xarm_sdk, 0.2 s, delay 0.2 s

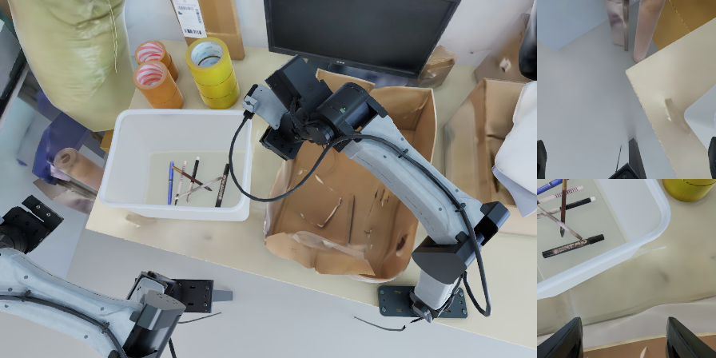R 318 38 268, 30 47 -83, 88 -47 6, 53. L 101 492 296, 32 42 -85, 79 -61 -1, 98. Camera 2 -4 852, 35 8 -93, 2 -100 -7
right.set_servo_cartesian([318.1, 38.2, 267.9, 176.1, -33.8, 64.0])
right.set_gripper_position(455)
left.set_servo_cartesian([100.7, 491.7, 295.6, -179.5, -31.5, 51.9])
left.set_gripper_position(850)

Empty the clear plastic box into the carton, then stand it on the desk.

right.set_servo_cartesian([299.9, 89.0, 263.8, 174.1, -36.1, 71.3])
right.set_gripper_position(451)
left.set_servo_cartesian([96.4, 484.7, 292.6, -180.1, -30.7, 52.8])
